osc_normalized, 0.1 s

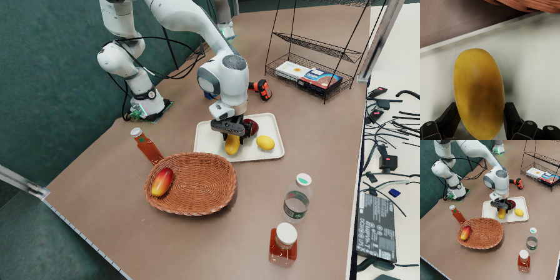R 547 -84 29, -12 -1 -99, -98 -14 12, 55. Camera 824 -542 635, -46 51 -73, 86 46 -21

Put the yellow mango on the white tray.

[0.000, 0.000, 0.000, 0.000, 0.000, 0.000, -1.00]
